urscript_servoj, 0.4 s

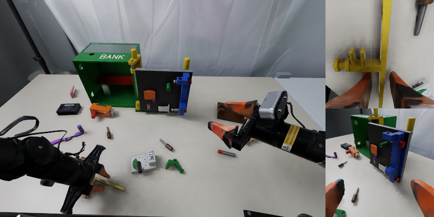R joints -18 74 -13 -75 -64 36, 256 -175 191, 67 70 -24, 72 -70 -3, 99. L joints -20 82 -14 -53 20 -48, 147 168 23, 13 -32 -94, 93 -30 23, 23. Camera -14 -12 481, 72 0 -70, 0 -100 0
servoj([-0.3085, 1.2947, -0.2195, -1.3129, -1.1185, 0.6273]) # right
rq_move(2) # right
servoj([-0.3506, 1.4327, -0.2514, -0.9242, 0.3532, -0.8413]) # left
rq_move(196) # left

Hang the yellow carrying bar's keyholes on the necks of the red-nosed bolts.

rq_move(1) # right
servoj([-0.3487, 1.4318, -0.2425, -0.9501, 0.3458, -0.7993]) # left
rq_move(255) # left
